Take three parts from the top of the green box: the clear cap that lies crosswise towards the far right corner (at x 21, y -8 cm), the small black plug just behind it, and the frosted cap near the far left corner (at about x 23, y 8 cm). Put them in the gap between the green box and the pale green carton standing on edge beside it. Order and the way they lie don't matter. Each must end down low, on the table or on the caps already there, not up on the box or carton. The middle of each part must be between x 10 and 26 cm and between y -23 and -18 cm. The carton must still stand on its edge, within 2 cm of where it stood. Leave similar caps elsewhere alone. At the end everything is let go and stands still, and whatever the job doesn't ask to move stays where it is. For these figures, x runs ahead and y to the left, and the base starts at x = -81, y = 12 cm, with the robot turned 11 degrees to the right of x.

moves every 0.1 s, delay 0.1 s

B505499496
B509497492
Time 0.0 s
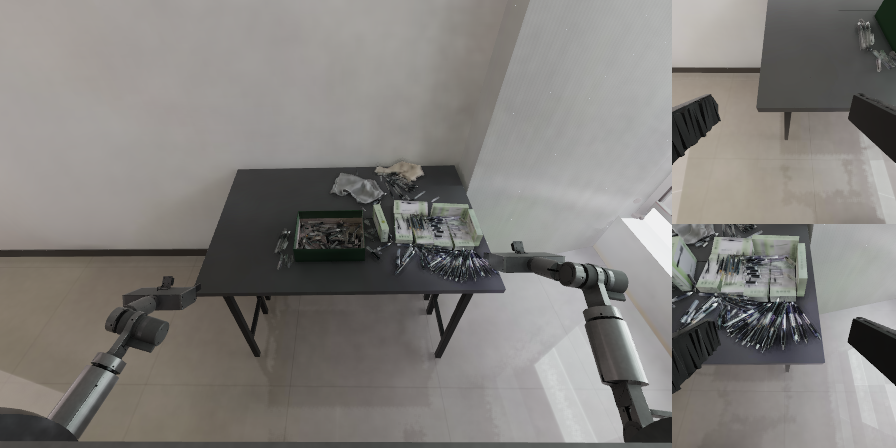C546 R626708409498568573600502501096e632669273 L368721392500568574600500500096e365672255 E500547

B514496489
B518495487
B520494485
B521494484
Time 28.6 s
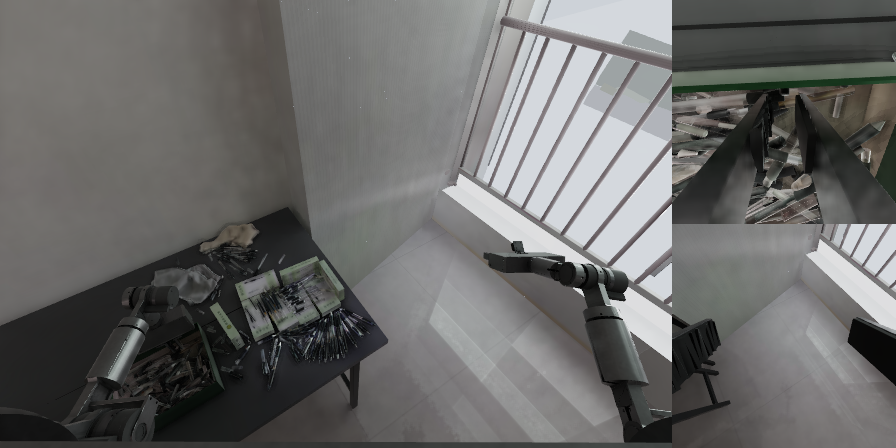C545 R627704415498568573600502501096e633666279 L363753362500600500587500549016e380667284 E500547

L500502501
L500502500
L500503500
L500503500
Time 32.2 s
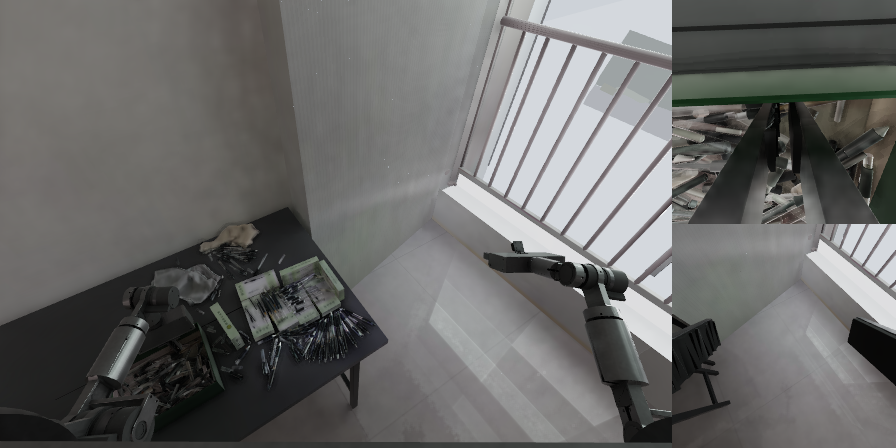C545 R627704415498568573600502501096e633666279 L363754362500600500587500550006e380667284 E500547

L502491500
L502488500
L502488500
L503488500
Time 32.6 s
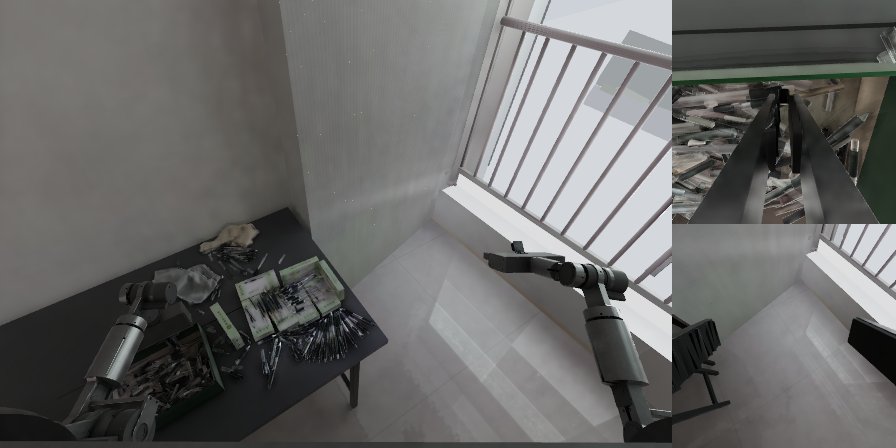C545 R627704415498568573600502501096e633666279 L364749362500600500587500550006e381667284 E500547

L503488500
L503488500
L503487500
L502492500
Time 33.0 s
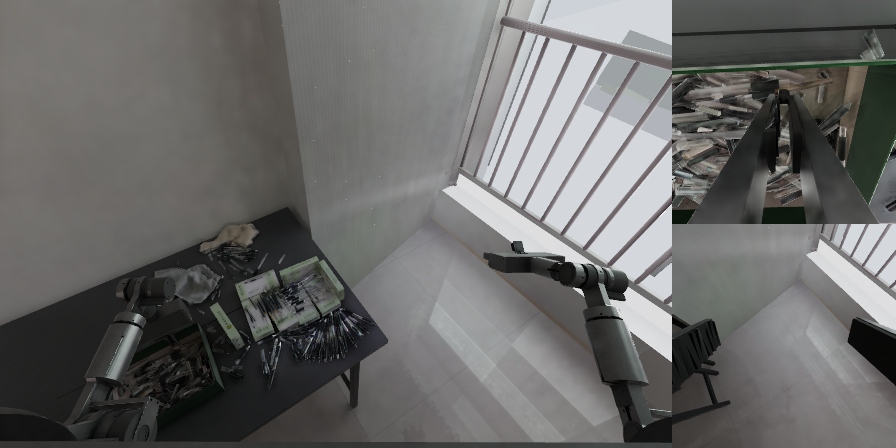C545 R627704415498568573600502501096e633666279 L365743362500600500587500550006e382667283 E500547

L503492501
L503488500
L503487500
L504487501
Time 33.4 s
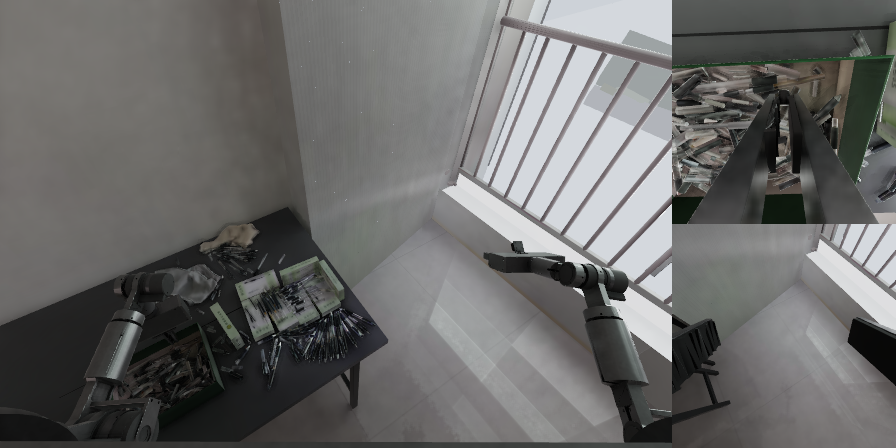C545 R627704415498568573600502501096e633666279 L366739362500600500587500549006e383667283 E500547

L503492501
hold
hold
hold
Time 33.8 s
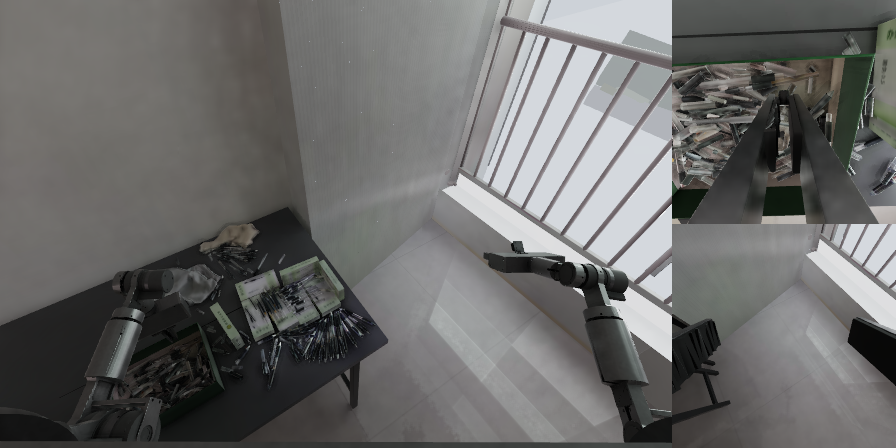C545 R627704415498568573600502501096e633666279 L367736362500600500587500549006e384667284 E500547

hold
L501500501500503500500e500500500
L504500503500508500500e500500502
L509500506500513500500e500499503
L513500509500518500500e500498505
L515500511501523500500e500498507
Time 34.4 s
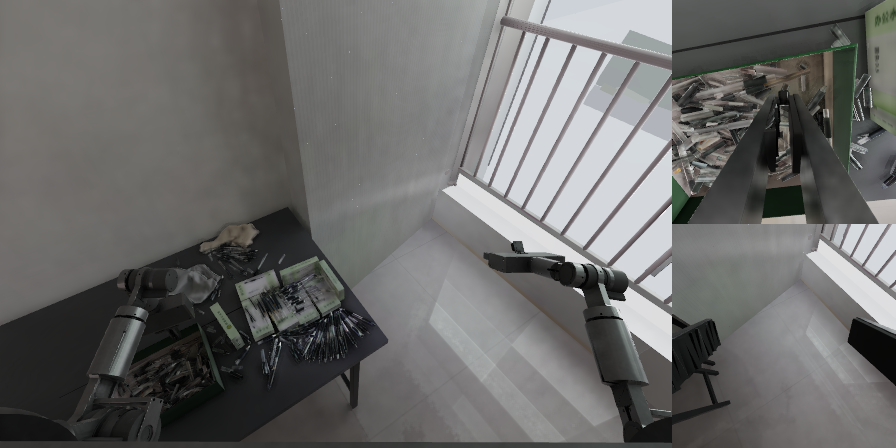C545 R627704415498568573600502501096e633666279 L370736364500600500594500535006e384666285 E500547

L517500511501527500500e500498507
L519499511500530500500e500497510
L519499512500531500500e500496511
L519500512500531500500e500496511
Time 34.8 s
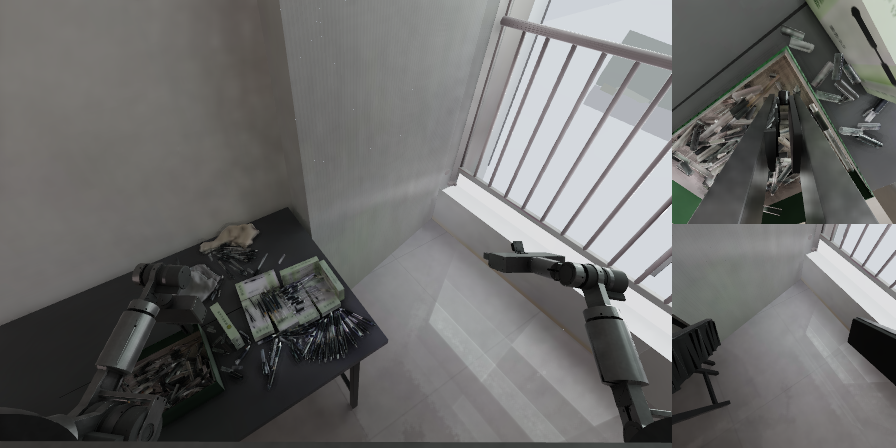C545 R627704415498568573600502501096e633666279 L378736369500600501600500491006e384665288 E500547

L518500510500531500500e501496510
L517500509500529500500e501497509
L515500508500527501500e500497509
L512500507500524501500e500497508
